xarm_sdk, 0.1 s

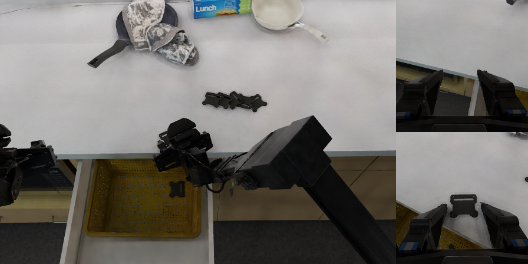R 449 97 13, 76 38 -53, 45 -89 0, 60. L 370 417 123, 78 19 -59, 23 -97 0, 58. Camera -15 15 845, 50 1 -87, -1 -100 -2
right.set_servo_cartesian([449.1, 96.6, 13.1, 179.6, -58.3, 27.0])
right.set_gripper_position(759)
left.set_servo_cartesian([370.0, 416.9, 123.2, 180.0, -53.7, 13.5])
left.set_gripper_position(740)

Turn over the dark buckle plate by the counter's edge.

right.set_servo_cartesian([449.9, 97.7, 8.4, 179.1, -57.9, 27.7])
right.set_gripper_position(773)
left.set_servo_cartesian([369.8, 416.8, 123.2, 179.9, -53.7, 13.5])
left.set_gripper_position(748)
